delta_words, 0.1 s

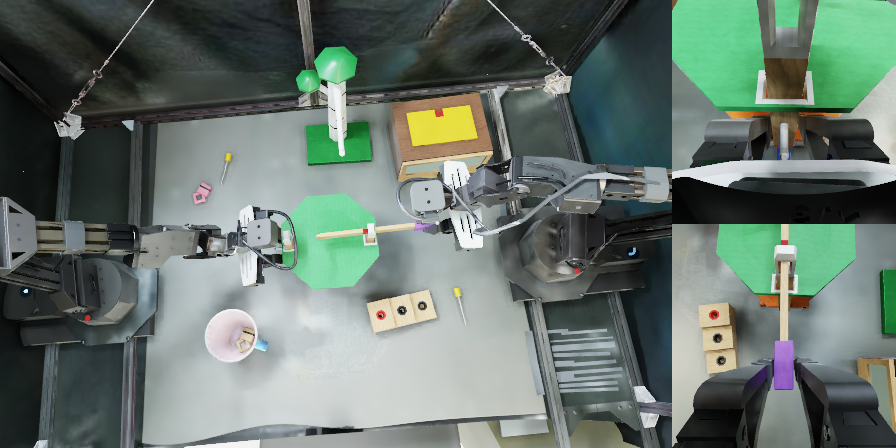R 154 821 244, -47 88 -5, -12 -1 99, 15. L -102 922 221, 79 61 6, 9 -1 -100, 20. Camera 1019, -1 96 28, 100 1 0

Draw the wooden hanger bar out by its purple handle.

R right 37 down 1 away 5 cw 1 close 15 L left 2 down 2 away 1 tipaway 0 close 20
